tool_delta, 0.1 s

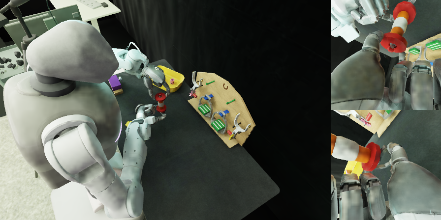R -27 828 672, 85 7 52, 51 9 -85, 64, tips -57 -60 202, -56 -139 201, -27 -79 96, -7 -82 91, 12 -87 82. L -32 722 685, 12 95 -29, 97 -5 23, 56, tips -57 62 197, -56 130 198, -26 79 97, -7 82 92, 11 86 82. Camera 926, 0 78 63, 100 0 0

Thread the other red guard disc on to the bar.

R500500500500500500457t500501500i500501500 L502500505500500500508t500500500m500500500l500500500
